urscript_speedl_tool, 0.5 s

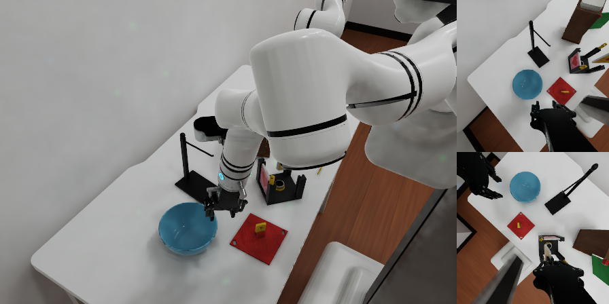R 167 599 659, -2 100 -2, -26 2 97, 5. L -4 613 460, -13 98 17, 96 9 26, 43. Camera 799, 1 68 73, 100 -1 0

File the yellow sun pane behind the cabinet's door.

speedl(in_tool([-0.110, 0.218, 0.019, 0.40, 0.76, 0.05]), a=5) # right
rq_move(255) # right
speedl(in_tool([0.000, 0.000, 0.000, 0.00, 0.00, 0.00]), a=5) # left
rq_move(73) # left
